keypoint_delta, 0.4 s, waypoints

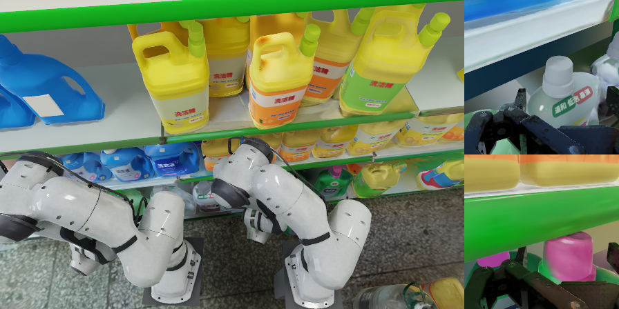R 245 1201 577, 41 2 91, 91 -1 -41, 88. L -385 1198 422, 42 35 84, 89 1 -45, 87. Camera 1138, 1 87 49, 100 -1 0

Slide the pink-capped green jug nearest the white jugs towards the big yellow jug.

R504500507500500497493501504 L500500500504500498496500502
